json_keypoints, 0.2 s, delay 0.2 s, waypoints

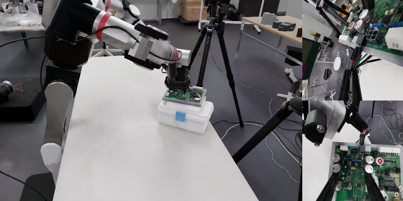R 427 -20 169, 20 40 -89, 90 -44 1, 59. L 517 98 144, 56 -64 -53, -72 -7 -69, 3. Camera 124 -1061 749, 14 85 -51, 99 -16 0
{"right": {"points": [402.9, -67.6, 276.3, 391.3, -2.4, 168.6, 462.8, -37.0, 169.3]}, "left": {"points": [449.9, 174.4, 207.1, 508.8, 96.9, 136.0, 525.4, 98.4, 151.7]}}

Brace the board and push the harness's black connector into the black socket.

{"right": {"points": [401.8, -68.5, 273.9, 389.5, -4.4, 165.7, 460.8, -38.9, 166.2]}, "left": {"points": [452.5, 173.8, 210.4, 512.6, 95.8, 141.0, 526.8, 96.9, 155.0]}}
